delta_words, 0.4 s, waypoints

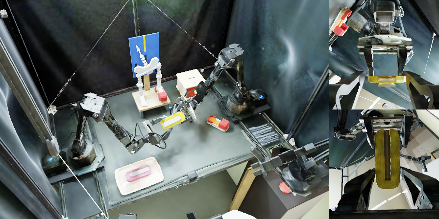R 60 952 835, -58 -17 -80, 49 71 -51, 52. L 10 985 826, 81 -15 57, -49 -71 50, 59. Camera 1153, 0 73 68, 100 0 0

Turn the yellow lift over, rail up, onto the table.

R right 0 tipaway 0 close 14 L left 5 down 3 near 1 tipaway 0 close 1
